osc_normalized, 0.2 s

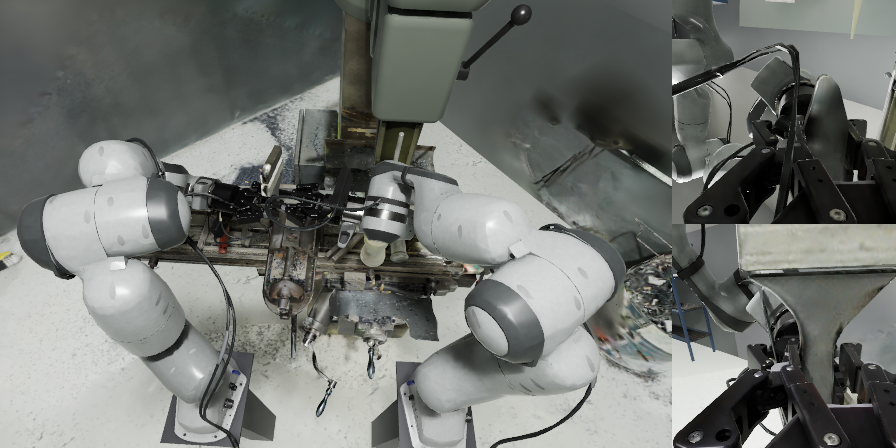R 375 137 354, 18 98 0, 98 -18 -9, 36. L 371 145 318, -18 -98 0, 98 -18 -8, 32. Camera -187 -17 1118, 54 1 -84, 5 -100 2

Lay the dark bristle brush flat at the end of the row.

[0.000, 0.000, 0.000, 0.000, 0.000, 0.000, -0.37, 0.000, 0.000, 0.000, 0.000, 0.000, 0.000, 1.00]
